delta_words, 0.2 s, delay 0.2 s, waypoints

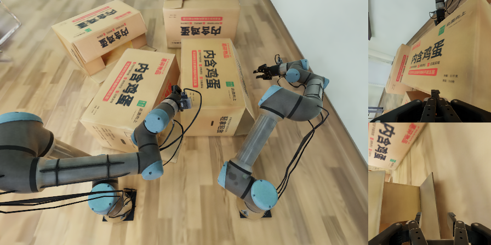R 509 949 1054, -71 58 39, 59 80 -11, 50. L -24 667 615, 28 46 84, 19 83 -52, 0. Camera 1060, -2 83 56, 100 2 0

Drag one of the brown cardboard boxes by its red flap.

R left 12 down 33 away 19 tipaway 4 ccw 4 tipright 2 close 1 L right 1 tipaway 0 open 1
